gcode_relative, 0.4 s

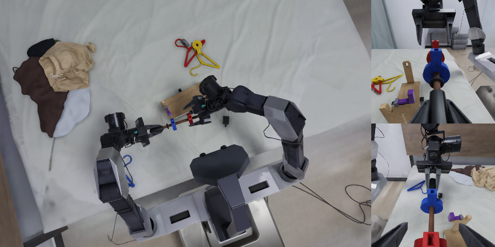R 335 9 317, 3 75 -66, 100 -3 1, 67. L 337 143 260, -3 -88 -46, -100 4 1, 20. Camera 173 82 1302, 14 -5 -99, -34 -94 0

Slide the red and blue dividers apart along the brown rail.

T1 G91 G1 X1.7 Y34.9 Z8.8 A-3.3 B0.3 C-0.1 S67.8
T2 G91 G1 X0.0 Y0.0 Z0.0 A0.0 B0.0 C0.0 S0.0
